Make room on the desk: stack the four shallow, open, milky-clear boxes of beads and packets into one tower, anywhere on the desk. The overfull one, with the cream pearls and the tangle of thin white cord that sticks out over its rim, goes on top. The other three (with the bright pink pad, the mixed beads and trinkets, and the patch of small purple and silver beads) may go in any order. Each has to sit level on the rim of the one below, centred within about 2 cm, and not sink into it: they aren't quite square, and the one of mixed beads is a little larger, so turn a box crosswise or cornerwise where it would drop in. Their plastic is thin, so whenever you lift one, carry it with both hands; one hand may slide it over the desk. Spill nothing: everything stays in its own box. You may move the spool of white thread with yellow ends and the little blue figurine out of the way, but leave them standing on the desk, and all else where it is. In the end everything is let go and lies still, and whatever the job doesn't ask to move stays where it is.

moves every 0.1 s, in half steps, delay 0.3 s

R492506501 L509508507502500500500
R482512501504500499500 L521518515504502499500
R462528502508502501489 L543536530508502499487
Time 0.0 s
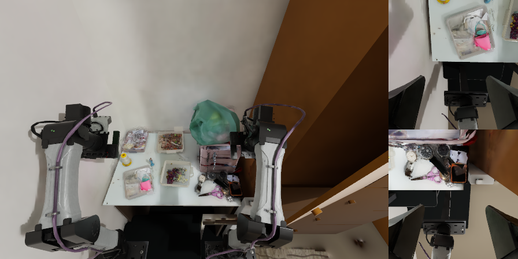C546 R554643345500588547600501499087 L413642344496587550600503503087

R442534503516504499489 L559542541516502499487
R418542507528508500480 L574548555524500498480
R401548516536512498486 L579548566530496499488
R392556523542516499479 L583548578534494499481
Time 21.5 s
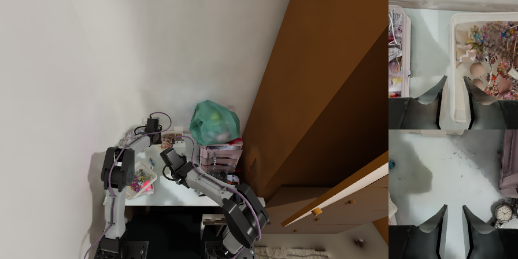C546 R485686362492563577600501509020 L443708419494570571600500508021

L497504496
L498502498
hold
hold
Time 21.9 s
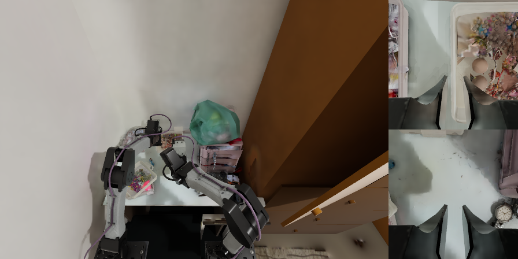C546 R485686362492563577600501509020 L443711417494572570600501508021

hold
hold
L500498500500500500479
L502500500500500500479
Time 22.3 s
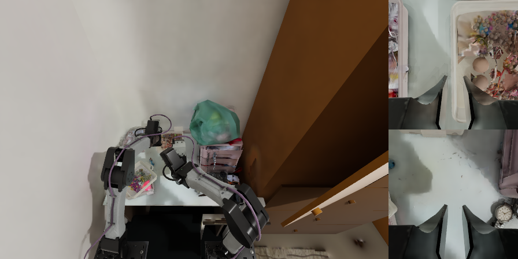C546 R485686362492563577600501509020 L442711417494572569600501508021

L502500500500500500491
hold
hold
hold
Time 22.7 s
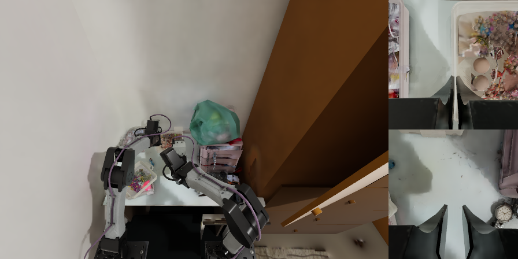C546 R485686362492563577600501509020 L442711417494572569600501508003

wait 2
R496502511 L497502494
R491504522 L492506489
R483508543500502500500 L482506477
R475510561 L472506466498502500498
R467514586500504500500 L462506453
R464516603 L452508443492502501498
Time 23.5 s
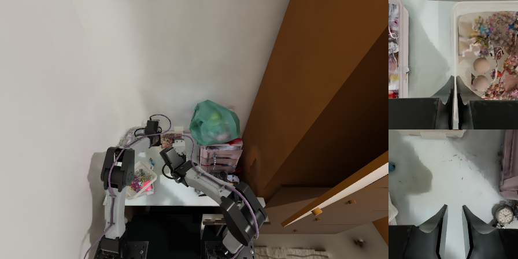C546 R484686365493563577600501508020 L442711417494571571600501507003

R466516617500502498500 L454506442492502501498
R471518622 L459506444490504502498
R480516619500500498500 L470506450490504502498
R489520609 L477506455490504502498
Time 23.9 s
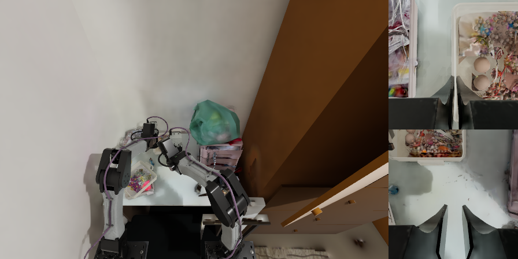C546 R478689382495563578600502504020 L437711413495569572600500507003

R496526588493498493500 L484504462490502502498
R497530571491496491500 L489504467490502502498
R499546545489494492500 L491504471490500502498
R500560526489494492500 L491504471490500502498
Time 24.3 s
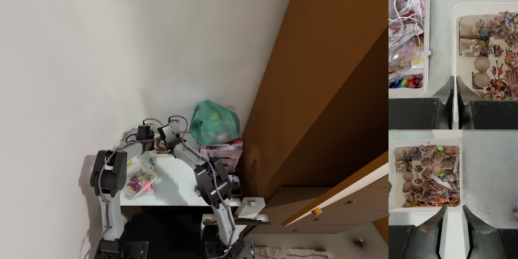C546 R474689404496559580600505502020 L434711410495569572600501506003

R503570504489496492500 L491504471490500502498
R501572496491496491500 L491504471490500502498
R501550492493496495500 L492504475490500502498
R499536492495496497500 L495504481492500501498
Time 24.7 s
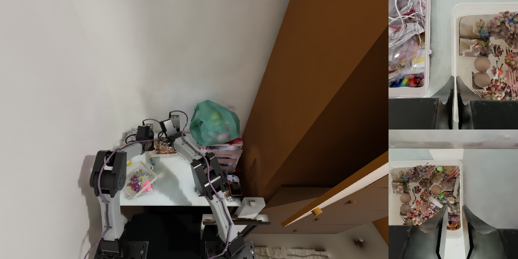C546 R474693412496560580600504502020 L434711410495569572600501506003

R500532490495496495500 L497502484494500501498
R502534489493496495500 L498502488
R504534487493498495500 L499502492
R504534487493498495500
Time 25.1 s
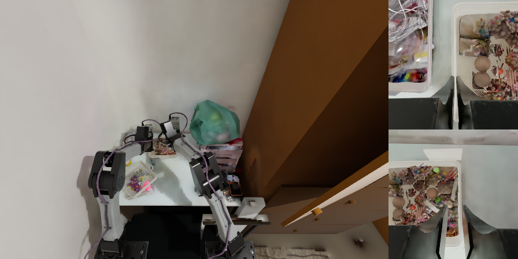C546 R474696413496561579600504503020 L433711407495570571600501506003

R504532489493498495500
R501522494495498497500
R499512496
R500504498
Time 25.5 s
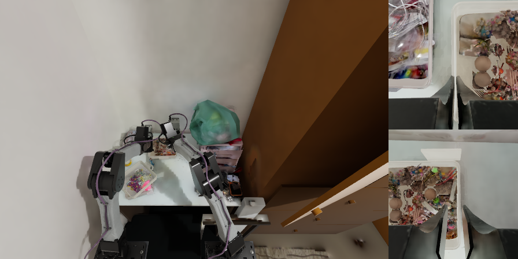C546 R474699412496563578600502503020 L433711406495571570600501506003

hold
hold
hold
R504500499
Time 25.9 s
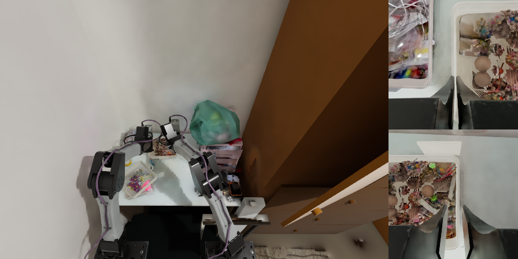C546 R475701411496563577600501504020 L433711406495571570600501506003

R508502501
R510510500
R510512500
R509518503
R507522505
R503526508
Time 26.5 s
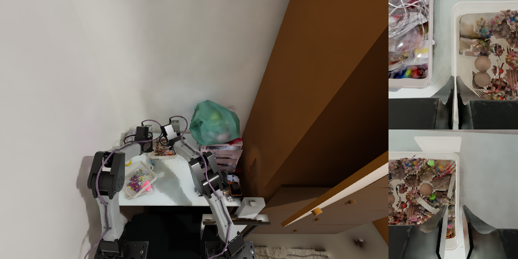C546 R475703411496564576600501504020 L433711406495571570600501506003

R503530508
R503528508
R505522505
R503510506
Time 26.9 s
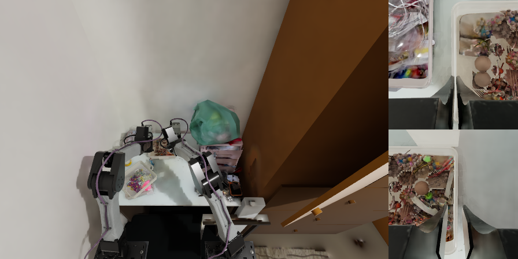C546 R475707411496564577600501504020 L433711406495571570600501506003

R503502506
R503498506
R505500503
R505502503
